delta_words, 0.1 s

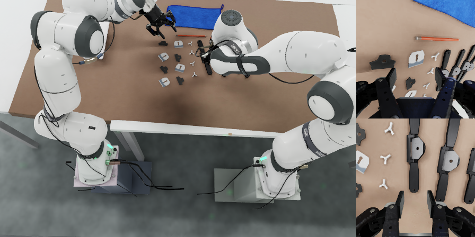R 168 1023 699, -5 98 17, 97 1 25, 40. L -34 1050 879, 55 81 -20, 83 -52 19, 68. Camera 1114, 1 93 37, 100 -1 0

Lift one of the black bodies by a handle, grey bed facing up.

R left 4 down 10 away 2 tipaway 1 open 1 L down 1 away 2 tipaway 0 open 1
